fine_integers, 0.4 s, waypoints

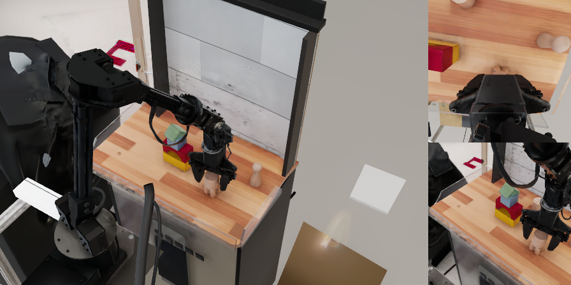R 257 -89 43, 0 0 -100, 13 -99 0, 47. Camera -285 -423 843, 58 35 -74, 52 -85 0
25680,-8929,4317,31351,2012,-41,4736

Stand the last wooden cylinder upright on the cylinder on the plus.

26504,-8201,8010,31423,1933,-59,4954
